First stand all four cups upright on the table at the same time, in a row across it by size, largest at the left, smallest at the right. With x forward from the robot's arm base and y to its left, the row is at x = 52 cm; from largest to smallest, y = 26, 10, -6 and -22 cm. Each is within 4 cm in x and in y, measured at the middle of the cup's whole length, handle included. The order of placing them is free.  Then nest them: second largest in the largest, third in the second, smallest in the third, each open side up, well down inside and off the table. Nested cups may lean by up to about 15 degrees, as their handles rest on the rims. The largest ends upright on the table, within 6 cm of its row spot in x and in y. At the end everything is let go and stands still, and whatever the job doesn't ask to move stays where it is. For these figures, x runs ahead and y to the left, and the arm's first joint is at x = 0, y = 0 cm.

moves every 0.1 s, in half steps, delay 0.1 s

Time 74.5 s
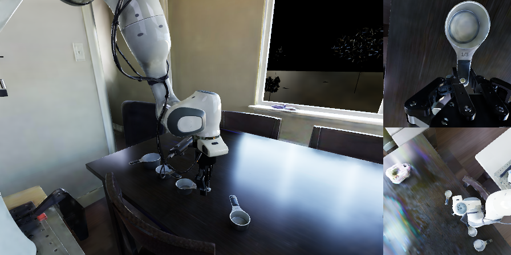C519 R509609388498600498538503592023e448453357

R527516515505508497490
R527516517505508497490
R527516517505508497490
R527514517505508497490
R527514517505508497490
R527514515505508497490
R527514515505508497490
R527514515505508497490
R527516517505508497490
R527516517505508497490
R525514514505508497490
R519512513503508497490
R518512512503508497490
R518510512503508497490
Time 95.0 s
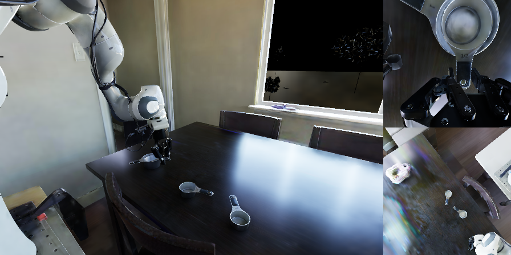C519 R467609443513599494542500591036e417461376

R500452500
R503412495498500500514
R506376485498500501514
R521388456497500503512
R536412426497500505500
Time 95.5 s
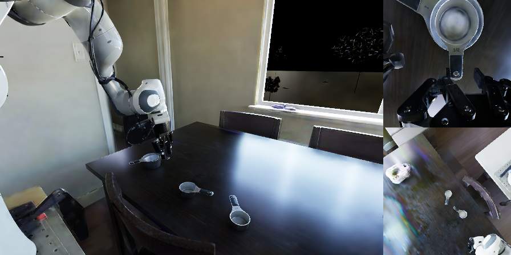C519 R469601446514599496542498591049e417458374

R546444404497500505500
R553468393496500507500
R554480396498500508500
R552482404501500506500
R547482408502500507500
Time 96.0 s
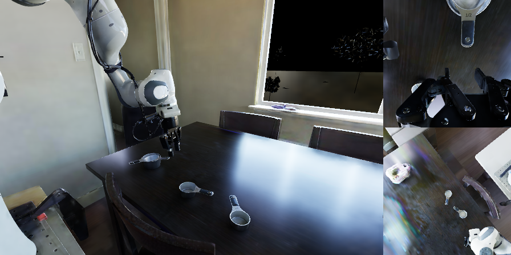C519 R480594433511599495542500591050e422450367

R542482413504500509500
R539482415504500509500
R541482415504500509500
R543482416504500509500
R542482420504500507500
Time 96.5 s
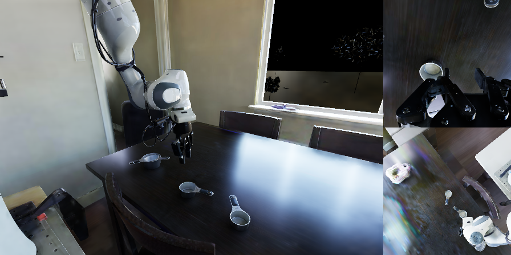C519 R493594418508600495542501591050e430447362

R542482420506500508500
R540482419506500508500
R540482421506500508500
R542482422504500507500
R539484425504500507500
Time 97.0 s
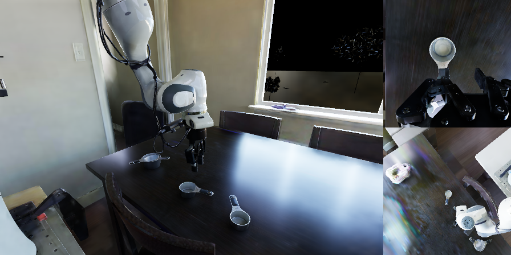C519 R505594403504600497542500591050e438445357

R533484434504500507500
R519486449504500507500
R507498465502500507500
R496506474502500507500
R492514482
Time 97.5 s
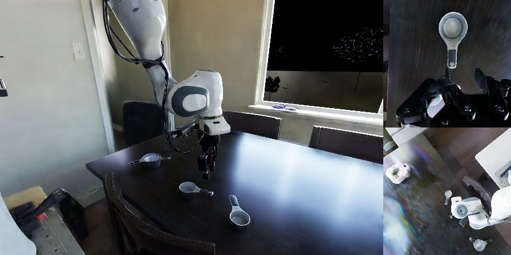C519 R513594393502600499542500591050e444445352

R494518482
R496516485
R497516489
R496518493
R497518497
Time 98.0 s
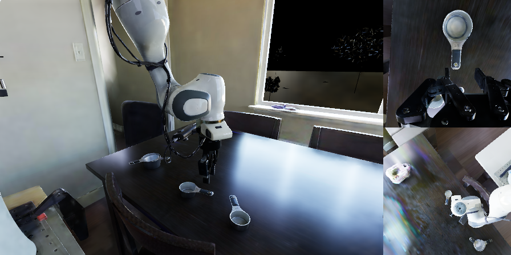C519 R513597391500600500542500591050e446446352

R497520497
R499520498
R500514498
R500508498
R502504499
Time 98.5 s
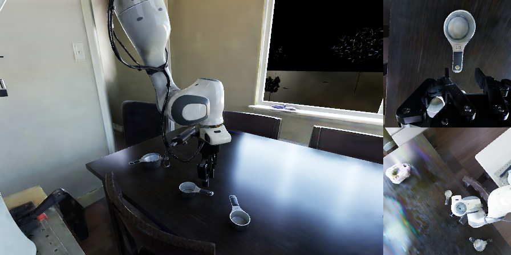C519 R512600391500600499542500591050e447447353

hold
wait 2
R499524498
R495546495
R495568495
R497576495
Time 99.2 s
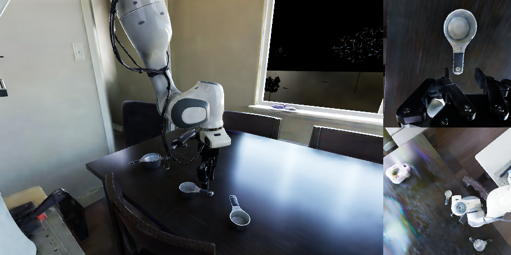C519 R512603390500600500542500591050e449449354

R500562498
R504548501
R505536503
R505520505
R505510503
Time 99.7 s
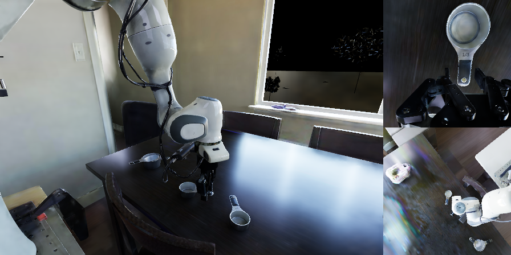C519 R511614390500600500542501591050e453456357

R503500503500498500460
R501494502500498500460
R500492500500500500460
R500490500500500500461
R499488498500500500470
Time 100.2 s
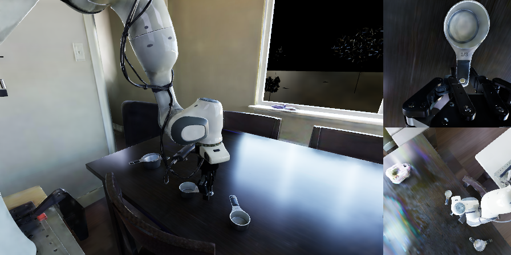C519 R512614390500600500542500591026e454457357

R499484498500500500476
R499476498500500500476
R499466498500500500476
R497458497
R497452495
R494456492
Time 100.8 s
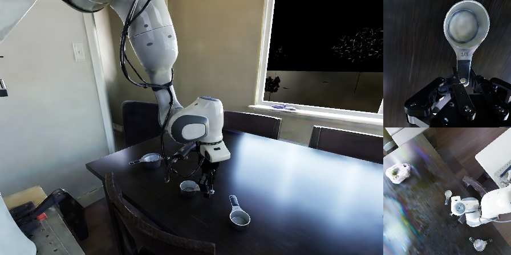C519 R513613391501600501542499591023e453457357

R489464487
R483472484
R481478483
R481480483
R483480484
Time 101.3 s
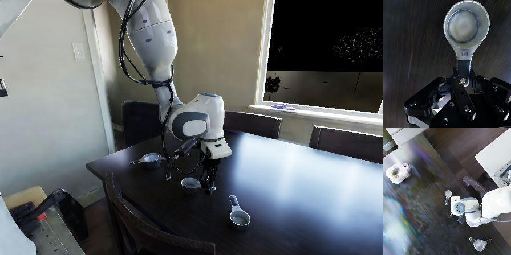C519 R514611392501600502542498591023e453455356

R485478484
R485478486
R487480487
R488482489
R488484489
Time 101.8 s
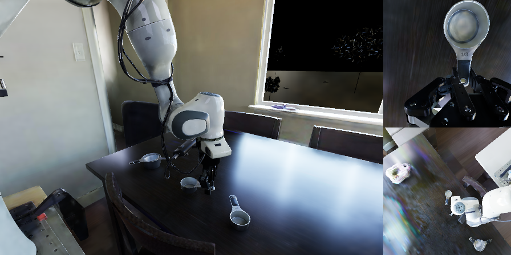C519 R513610391501600501542498591023e452454356

R488486489
R490486489
R490486489
R490486491
R490486491
R490486491
R490486489
R490486489
R492486492
R494488492
R494488492
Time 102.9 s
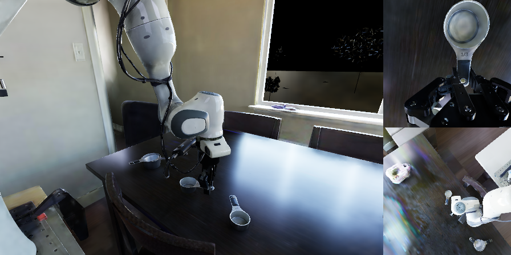C519 R513609391500600501542499591023e452454356

R494490492
R494490492
R494490492
R493490494
R495490495
R495492495
R497494495
R497494495
R497494495
R497494495
R497494495
R497494495
R497496495
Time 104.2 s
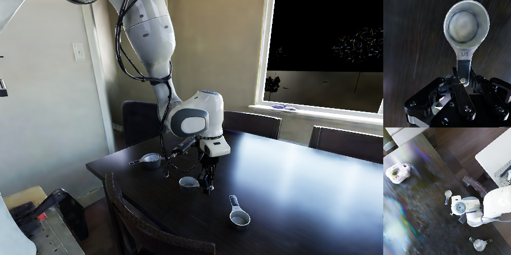C519 R512608391500600500542500591023e451453355

R499496498
hold
hold
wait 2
R498476501
R497452505
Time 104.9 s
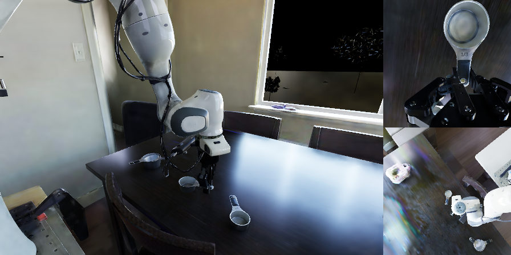C519 R512608390500600500541500591023e450452355

R482416522500492498490
R470388540501484496490
R453398557501476496490
R443420566501472494490
R438444567501470494490
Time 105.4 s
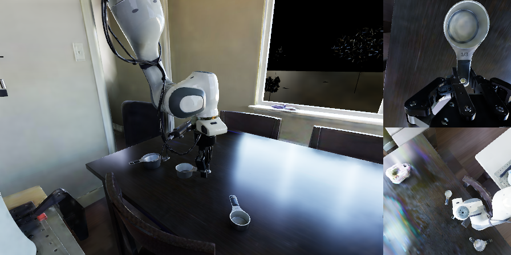C519 R509593397502600500533500594023e443444352

R456472545501480496490
R460488546499478496490
R463496553499474494490
R457498568500470492490
R468500556501478494490
